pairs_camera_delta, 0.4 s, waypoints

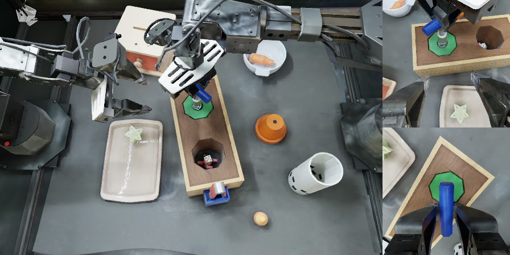R 13 -82 606, 3 36 93, 71 -66 23, 17. L -101 -69 584, 78 17 60, 9 92 -37, 57. Camera 696, -4 -37 -93

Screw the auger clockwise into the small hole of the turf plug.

R: position x=+1 y=-3 z=-2 rotation rx=+0.1 ry=-0.2 rz=+0.2 grip=+27 | L: position x=+0 y=-2 z=+2 rotation rx=+0.0 ry=-0.3 rz=-0.4 grip=-15
